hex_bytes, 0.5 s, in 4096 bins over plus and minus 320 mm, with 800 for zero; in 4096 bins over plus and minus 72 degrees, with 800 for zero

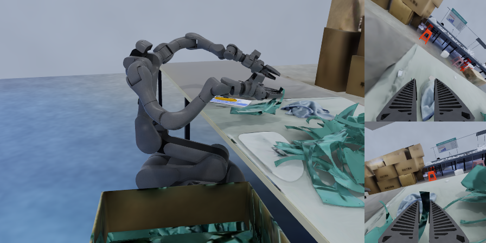R 516 448 1659, 91 21 36, 31 26 -92, 24. L 601 432 2035, 89 46 -3, 28 -60 -75, 44. Base. Camera 619, 0 34 94, 100 0 0

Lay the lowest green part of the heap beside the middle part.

59766E730A4F69C88DD8B8008008008008008009FB800800800
